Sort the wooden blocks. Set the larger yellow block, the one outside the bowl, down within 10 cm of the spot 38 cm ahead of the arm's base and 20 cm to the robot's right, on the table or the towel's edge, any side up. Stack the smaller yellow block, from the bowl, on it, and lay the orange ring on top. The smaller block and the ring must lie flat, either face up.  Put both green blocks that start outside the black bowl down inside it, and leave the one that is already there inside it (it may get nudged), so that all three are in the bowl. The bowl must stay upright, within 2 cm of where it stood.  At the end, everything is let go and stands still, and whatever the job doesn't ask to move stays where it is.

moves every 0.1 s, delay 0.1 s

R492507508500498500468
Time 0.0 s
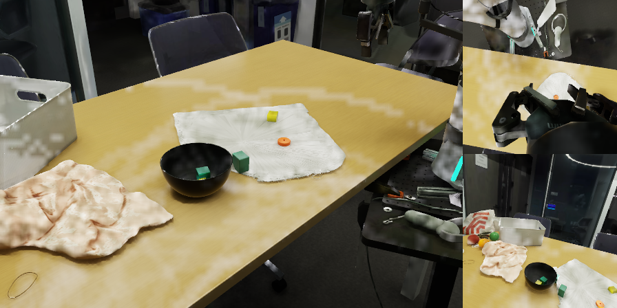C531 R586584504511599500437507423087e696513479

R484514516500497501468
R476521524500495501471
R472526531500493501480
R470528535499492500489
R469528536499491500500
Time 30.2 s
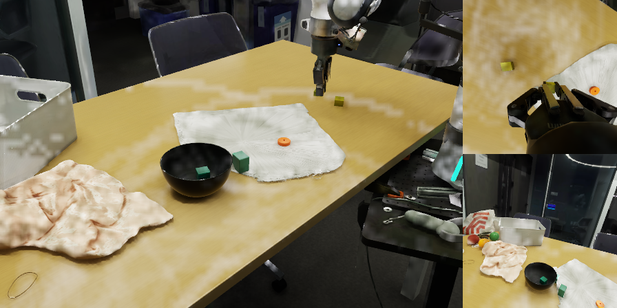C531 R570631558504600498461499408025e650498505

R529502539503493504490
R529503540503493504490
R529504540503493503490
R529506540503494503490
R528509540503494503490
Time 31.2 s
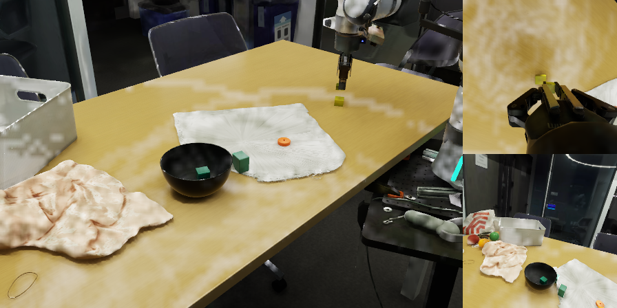C531 R591636580502600497474498403025e652499510

R505518517503499501490
R504513515503500502490
R502511513503500502490
R500510511503500502490
R499510509503500502490
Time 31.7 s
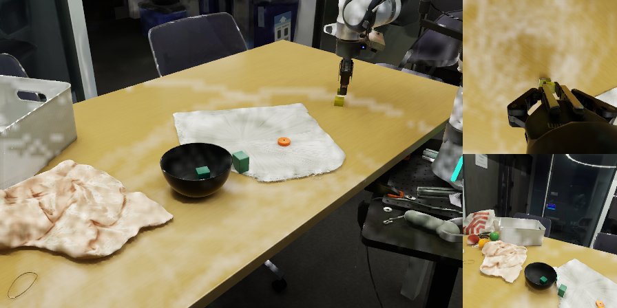C531 R593641582502600497475498403025e648499514

R498511509503500502490
R498512508503501502490
R498510508503501502490
R498507508503501503490
R498504507502501503490
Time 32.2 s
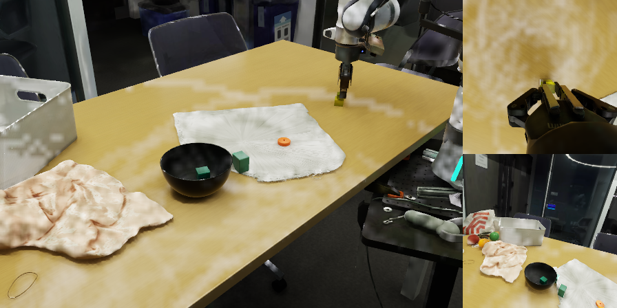C531 R593645583503600498476499403025e646500516

R498502507502501503490
R498501507502501503490
R497501507502501503490
R498501505502501502490
R498501503
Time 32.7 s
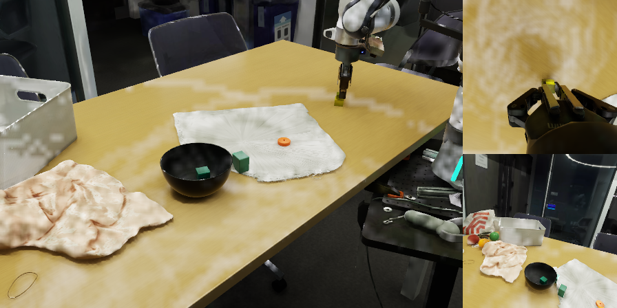C531 R593645584501600499475500403025e645500516

R498501500
hold
hold
hold
hold
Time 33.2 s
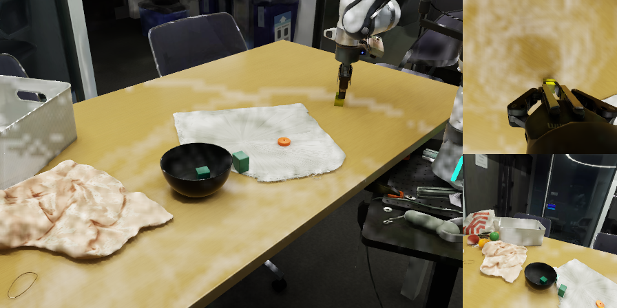C531 R593645585501600500475500403025e645500516

hold
hold
hold
R500500500500501500530
R500500500500501500530
R500500500500501500530
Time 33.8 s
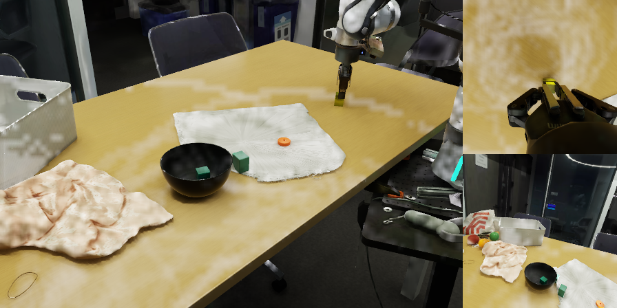C531 R593645584501600500475500403029e645500516

R500500500500501500522
R500500500500500500514
R500500500500500500505
hold
hold
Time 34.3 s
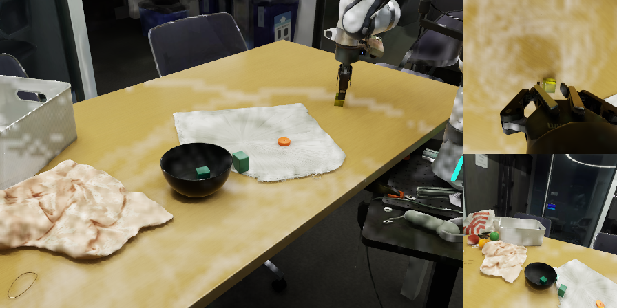C531 R593645584500600500475500403054e646500516

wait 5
R498489498
R497477496
R489472486
R483469476
R478473467
R476479462
R478486460
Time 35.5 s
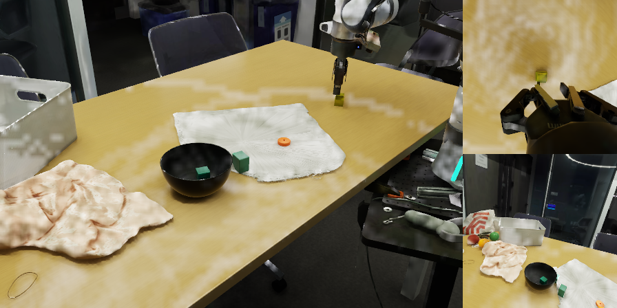C531 R584638578499600500475500403054e649499511

R479490460
R480492461
R480493462
R479493462
R479494462
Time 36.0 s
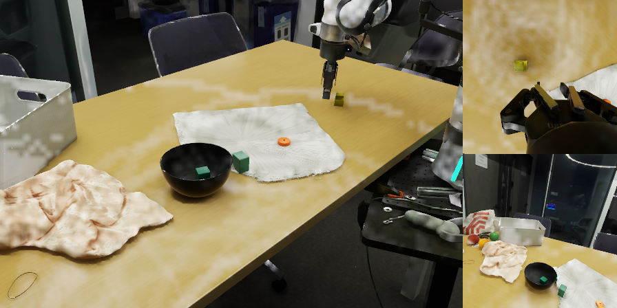C531 R575637565499600500475500403054e649499508

R479495461
R478495461
R478496461
R477496462
R476497463
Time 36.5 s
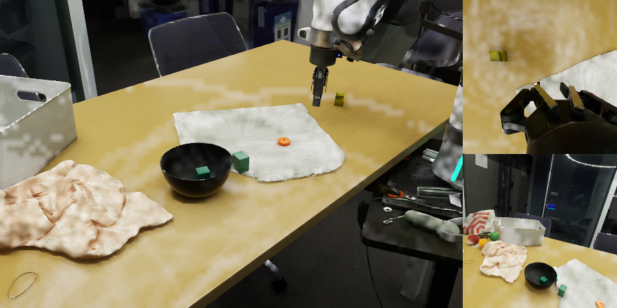C531 R565637551499600501476500403054e648499506

R474498464
R472499465
R470500466
R470501466
R469502466
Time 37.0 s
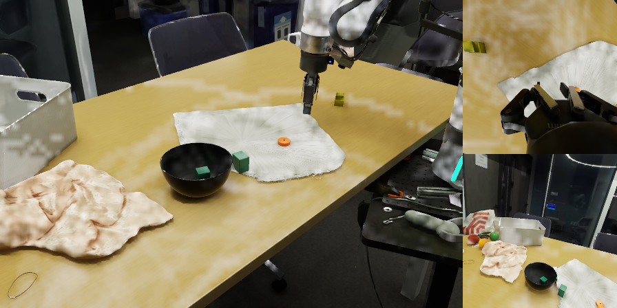C531 R556636537498600501476500403054e645499505

R469503465499501497500
R470504466499501497500
R478504476499500497500
R480505480499500497500
R483505484
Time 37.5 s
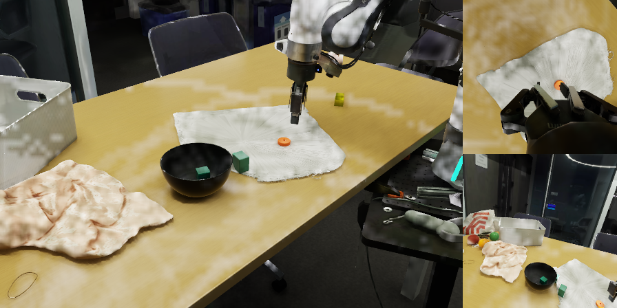C531 R546638524498600500475499403054e638500505

R483505484
R484504485
R487506488
R489506492
R491507495
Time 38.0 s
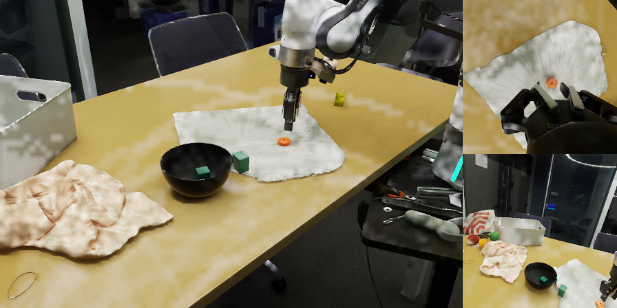C531 R542640518499600498474498403054e634501506

R491507497
R491507497
R490507497
R491505498
R492503500
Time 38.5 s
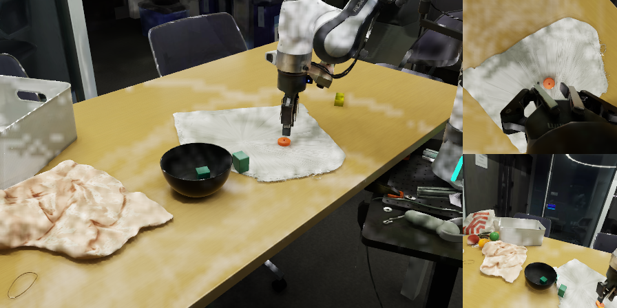C531 R540642517500600498474498404054e631502507

R493501501
R494500502
R495500502
R498500502
R500500502
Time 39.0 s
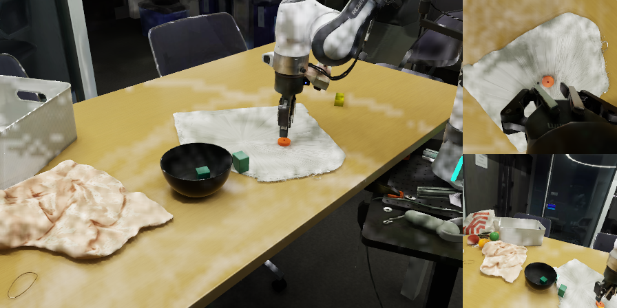C531 R538643516500600499475499403054e629502507

R501500502
R502500502
R502500501
R502499500
R502499500
